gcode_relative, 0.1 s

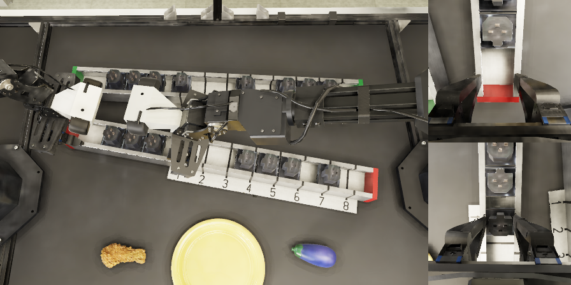R 83 82 67, 7 38 -92, 98 -19 0, 37. L 121 280 57, -2 -20 -98, -98 19 -2, 45. Camera -119 10 684, 32 0 -95, -1 -100 -1

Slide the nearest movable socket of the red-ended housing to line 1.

T1 G91 G1 X-3.6 Y-10.8 Z-1.8 A0.0 B0.2 C0.1 S51.9
T2 G91 G1 X-0.2 Y-0.3 Z0.0 A0.0 B0.0 C0.0 S44.1
